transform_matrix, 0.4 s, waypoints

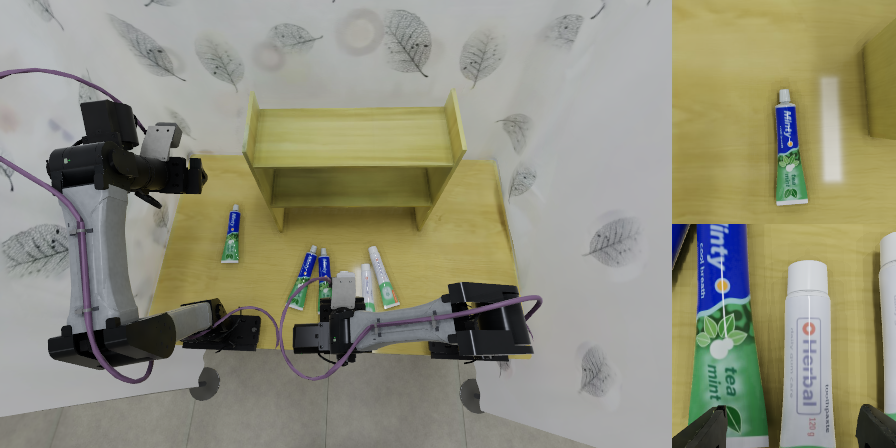R 74 7 77, 57 6 -82, 7 -100 -3, 50. L 274 347 320, 48 -3 -88, -2 -100 2, 90. Camera -74 -3 896, 40 4 -92, 4 -100 -2
right matrix: 0.820 0.065 0.568 0.074 0.039 -0.998 0.058 0.007 0.571 -0.025 -0.821 0.077; gripper: 0.050
left matrix: 0.877 -0.019 0.480 0.274 -0.006 -1.000 -0.027 0.347 0.480 0.021 -0.877 0.320; gripper: 0.090

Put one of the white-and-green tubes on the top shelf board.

right matrix: 0.823 0.055 0.566 0.114 0.048 -0.998 0.026 -0.002 0.566 0.006 -0.824 0.019; gripper: 0.048
